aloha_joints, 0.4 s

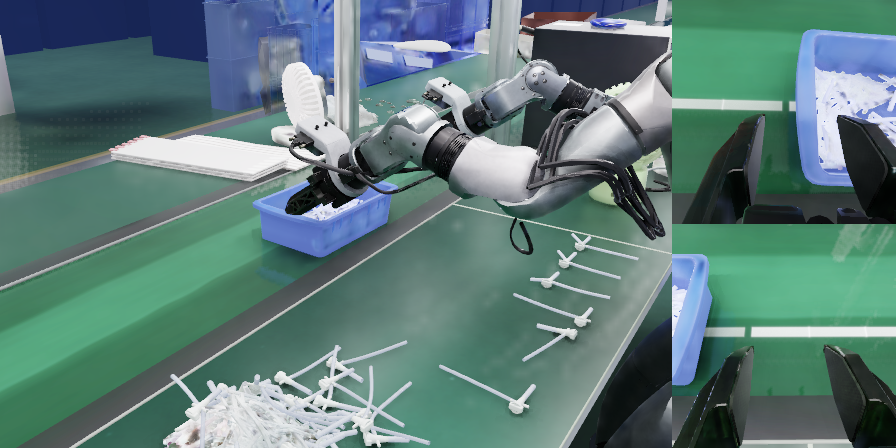R joints -60 -5 2 11 35 62 -30, 432 -71 91, 81 4 -59, 3 -100 -3, 42. L joints -57 38 -7 25 -45 51 9, 449 222 82, 81 -1 -59, 1 -100 4, 44. Camera -124 890 420, 56 -73 -39, -79 -61 0
[-0.997, 0.671, -0.114, 0.440, -0.781, 0.889, 0.165, 0.54, -1.052, -0.091, 0.040, 0.192, 0.605, 1.087, -0.529, 0.52]

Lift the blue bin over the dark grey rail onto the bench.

[-1.102, 0.593, -0.190, 0.735, -0.673, 0.700, 0.059, 0.53, -1.052, -0.091, 0.040, 0.192, 0.605, 1.087, -0.529, 0.53]
